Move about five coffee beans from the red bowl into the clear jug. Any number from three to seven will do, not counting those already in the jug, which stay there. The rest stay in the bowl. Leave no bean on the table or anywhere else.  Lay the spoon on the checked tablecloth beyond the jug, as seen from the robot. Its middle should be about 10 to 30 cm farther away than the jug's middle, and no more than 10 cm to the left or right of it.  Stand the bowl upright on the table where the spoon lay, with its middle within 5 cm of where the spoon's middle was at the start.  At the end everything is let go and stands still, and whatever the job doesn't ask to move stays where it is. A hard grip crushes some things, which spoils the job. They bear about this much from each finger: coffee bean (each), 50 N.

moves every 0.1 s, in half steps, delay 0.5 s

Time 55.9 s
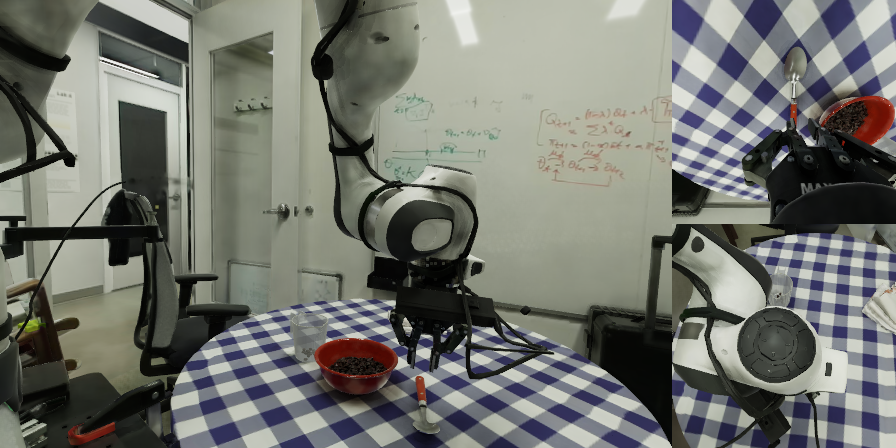C505 R539579401497598520402493521029e482434332

R517514502
R517512502
R515510502
R515512500
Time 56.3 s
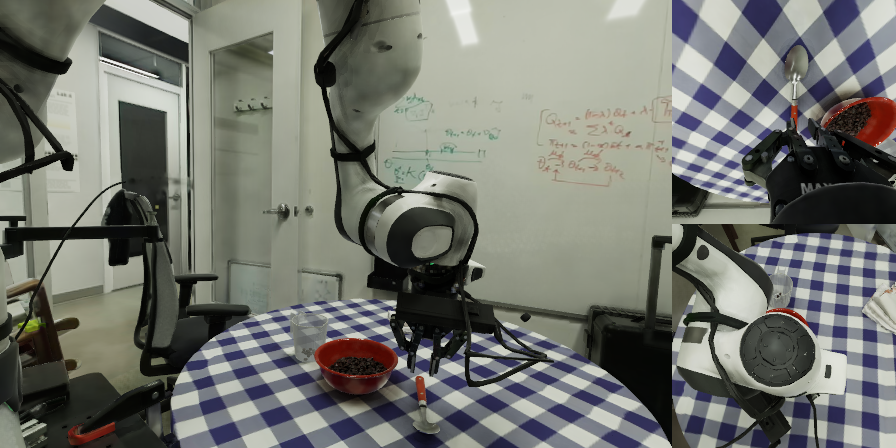C505 R539582401497598521403492521029e483435333

R511512501
R508510500
R505506503
R501500502
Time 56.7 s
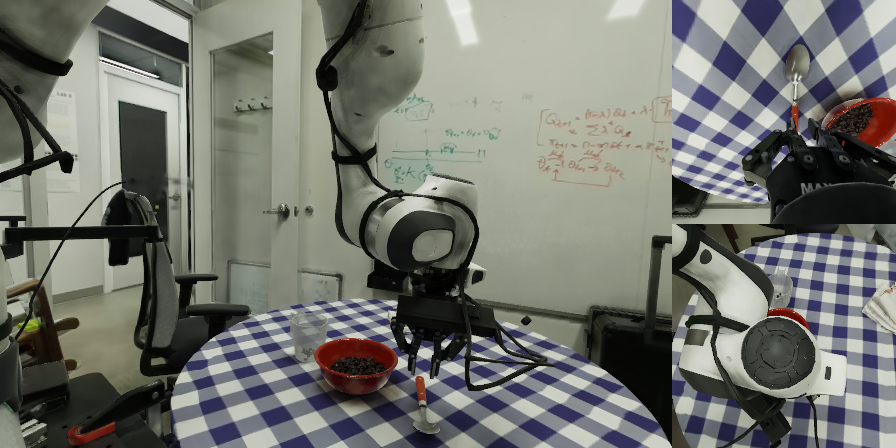C505 R540582401497598521403492521029e484436333

hold
hold
hold
R499496498
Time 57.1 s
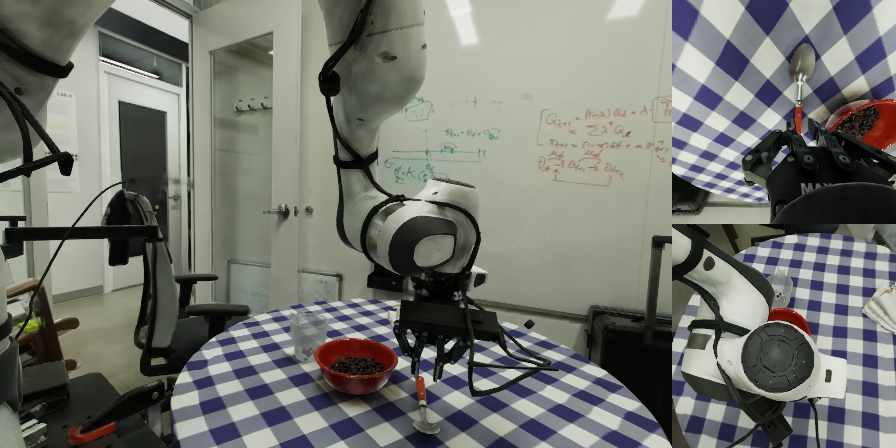C505 R541584401498598521402494520029e485437333

R499496498
hold
hold
hold
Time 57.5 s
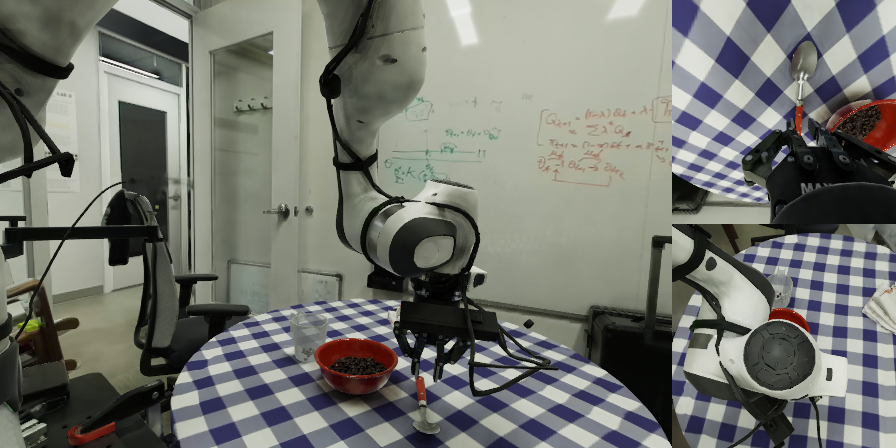C505 R542584401499598521402494520029e485438334

hold
R498514499500500500500
R498528499500496500500
R498536501
R497544503
R499544504
R502540506
R504536507502496499500
R506528507
R506526507
R506526507
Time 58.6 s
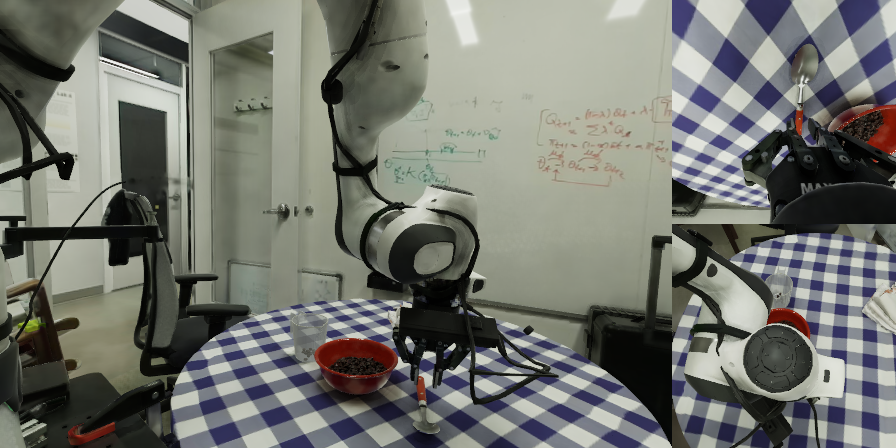C505 R541587400498598521402494519029e486439334

R506526507
R503526505
R503522505
R503518505
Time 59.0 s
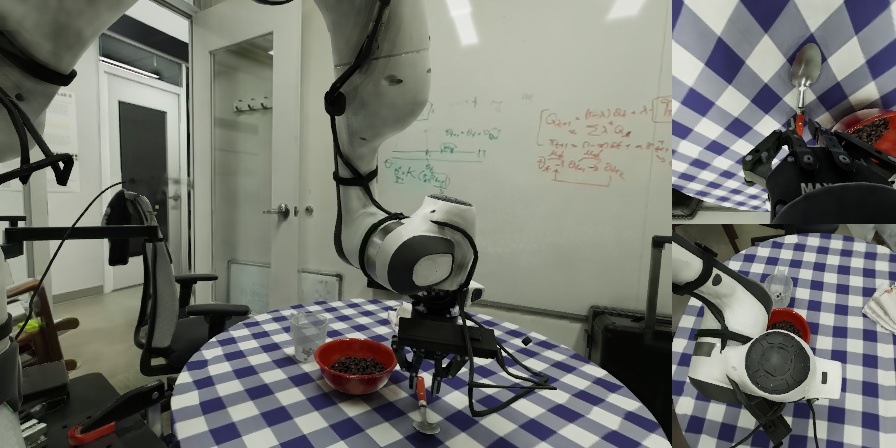C505 R541590400498598521402494519029e488442335

R503514505
R503512505
R503510505
R503508503
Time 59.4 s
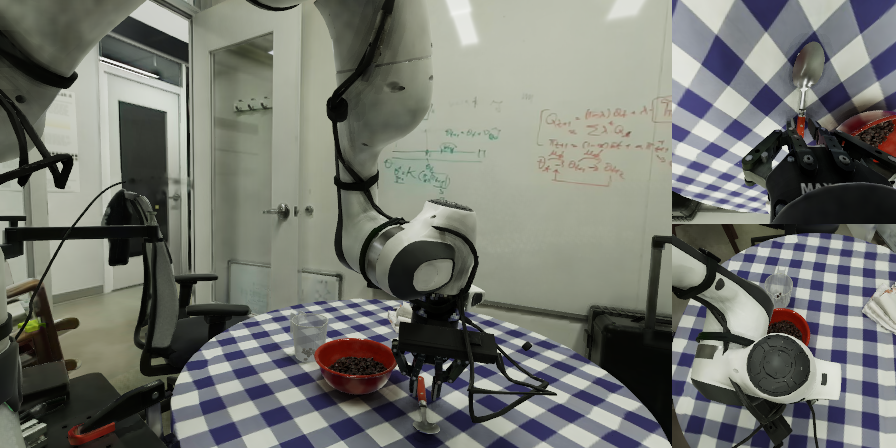C505 R541592401498598521402494519029e488443335

R502504501
hold
hold
hold
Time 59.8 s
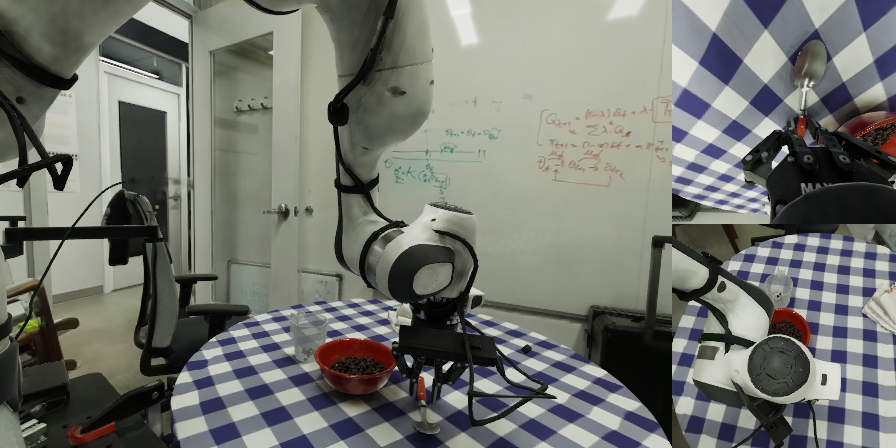C505 R541593401498598521402494518029e489444335

hold
hold
R498498501500500500471
R498498501500500500471
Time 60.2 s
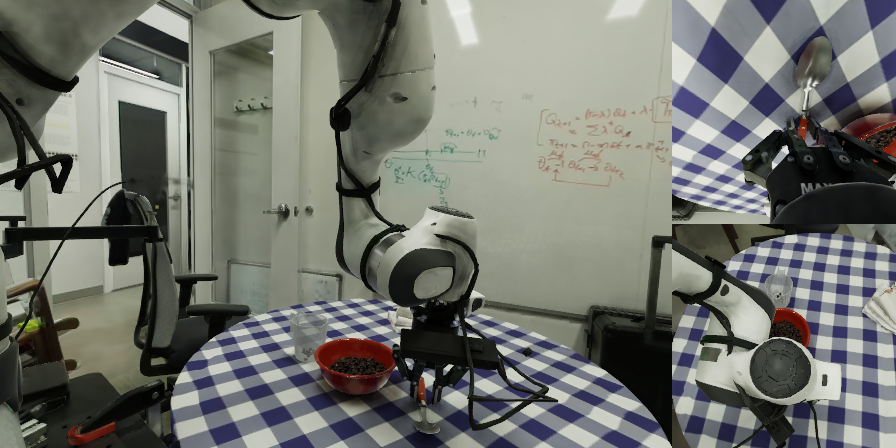C505 R541594401498598521402495517029e489445335

R498498501500500500473
R498498501500500500484
R498498499500500500486
R498498499500500500486
R498498499500500500486
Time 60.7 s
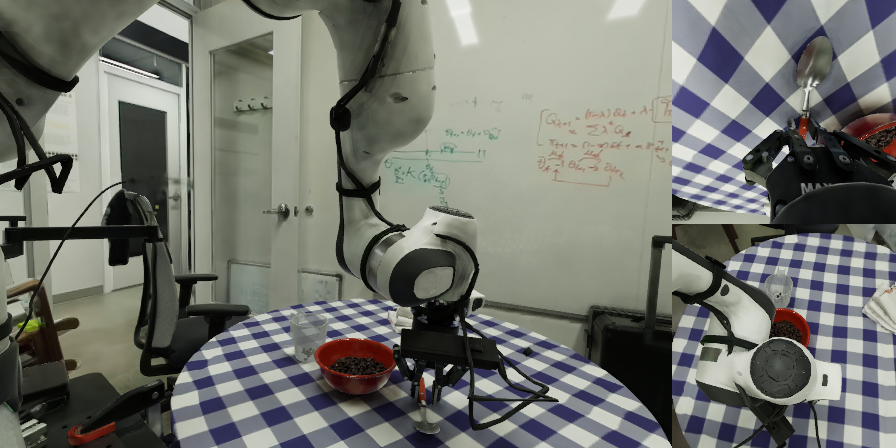C505 R541594401498598521402495517022e489445335

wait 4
R498470499
R498442499
R498398499
R493362498
R481344507
R471340516
R458378538497500505490
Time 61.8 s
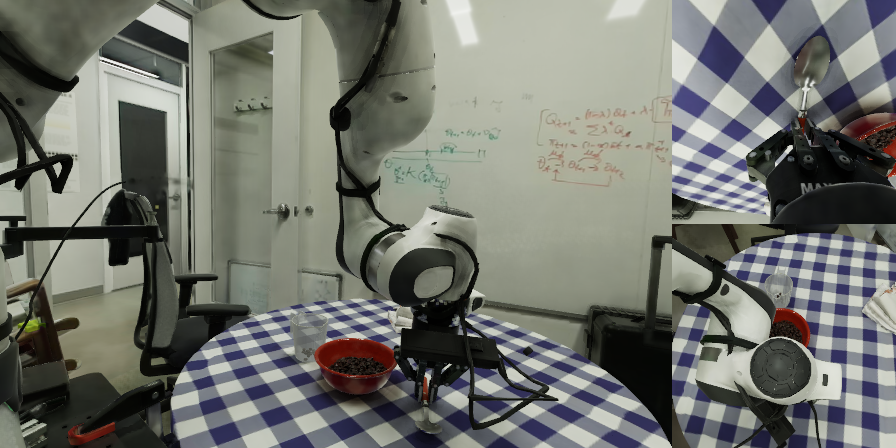C505 R542593402499598521402495517014e488443335

R448418555497500505490
R447452566498500507490
R447480574496500507490
R453492581496500507490
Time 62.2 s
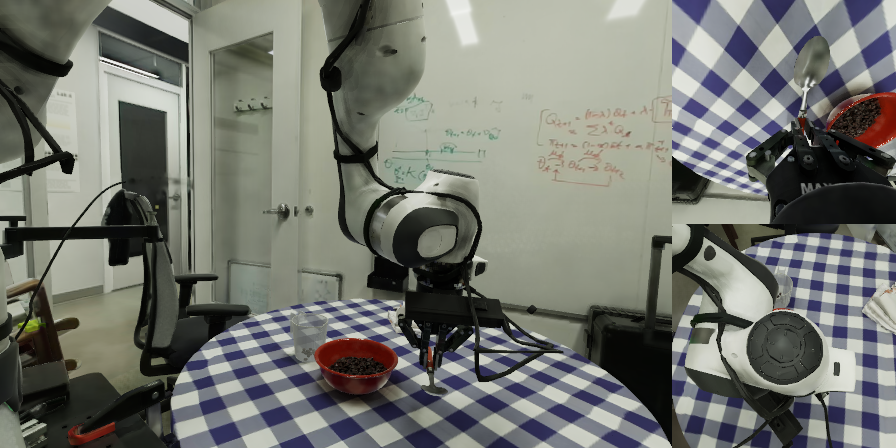C505 R544574405501597523401497516014e482434333

R460494585497500505490
R468498589
R472504590
R476510589495500503490
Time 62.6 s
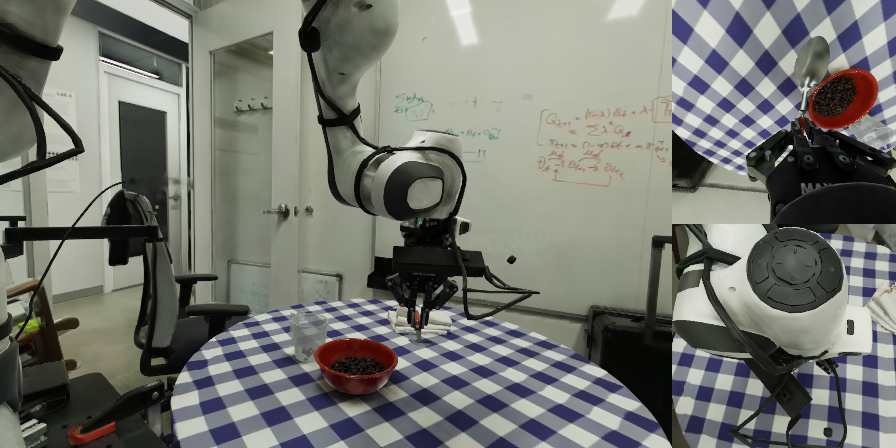C505 R538564413500597523401497514014e475427334

R478512591495500503490
R481512592494500502490
R481512592
R481514592494500502490
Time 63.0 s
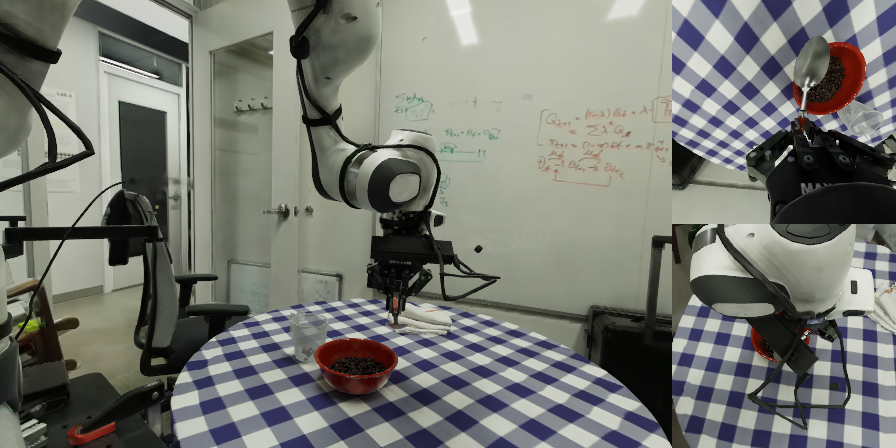C505 R529561428498597523401495511014e473428340

R481514592
R483514593494500502490
R485512593
R483512593494500502490
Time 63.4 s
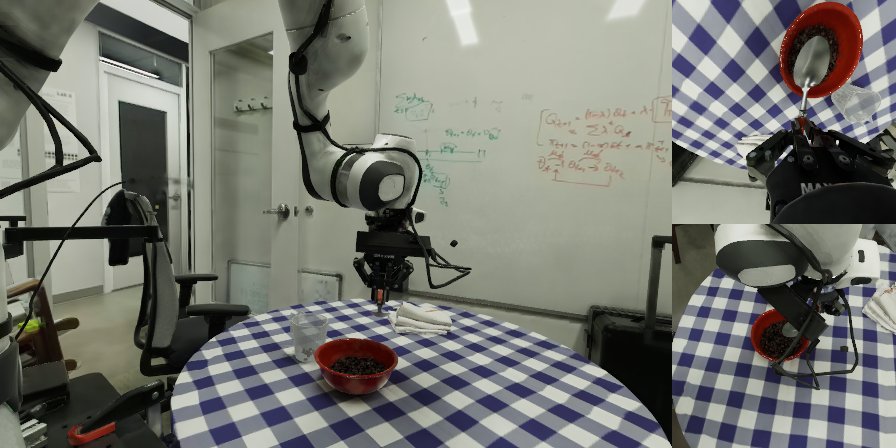C505 R523561441498597523401495509014e472431346

R483514593
R484516595494500500490
R486520595
R488522594494500500490
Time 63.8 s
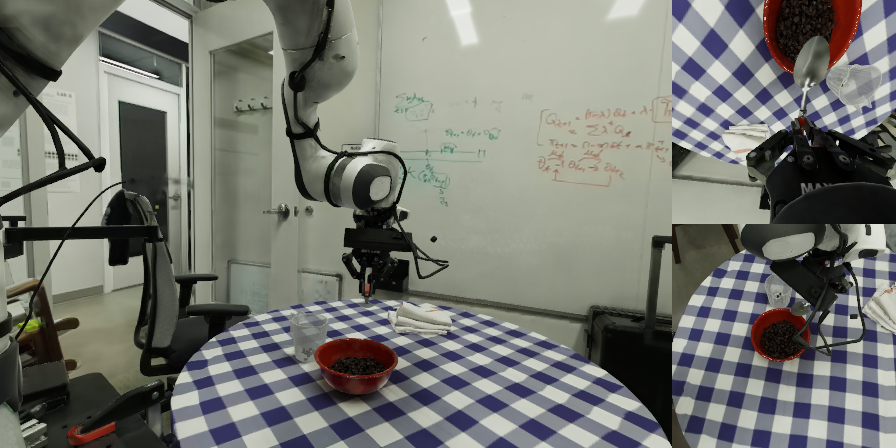C505 R517561455497597523400495507014e471436353

R494548578
R500574564
R508590547496504499490
R514604531496504499490
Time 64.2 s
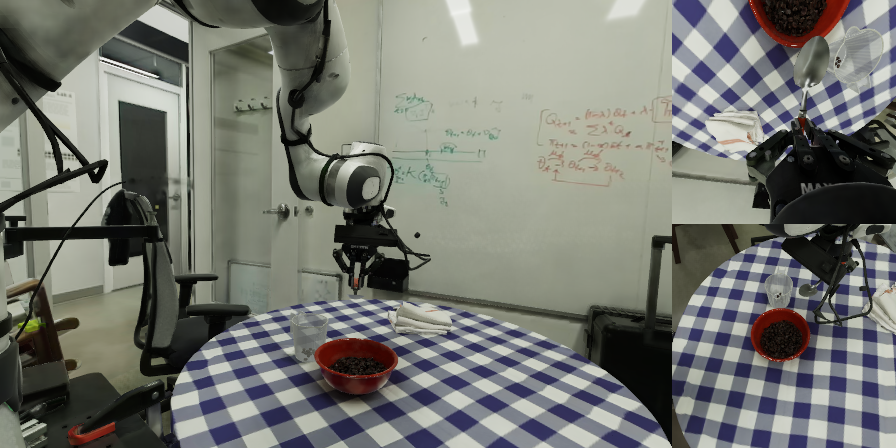C505 R511561469496597523400494505014e470441360

R520606520496506499490
R523598515498506499490
R524576512499506496490
R522564513499506496490
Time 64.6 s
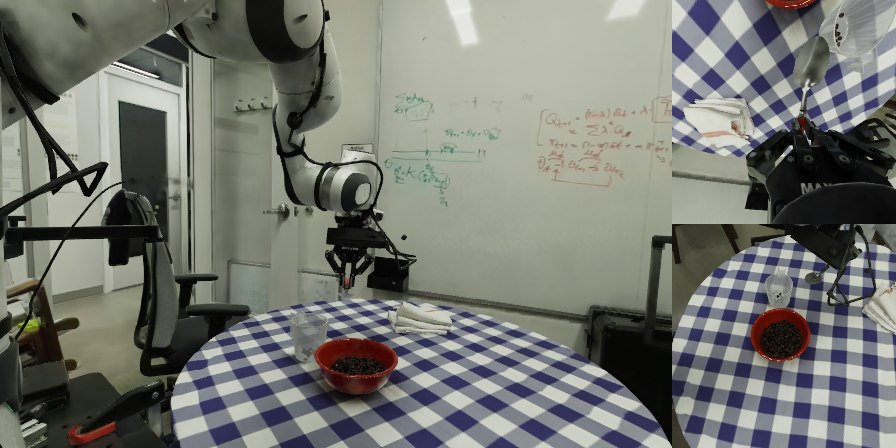C505 R507566478495597523400494503014e469448366

R521554511499504496490
R520548511
R519544509
R519540508
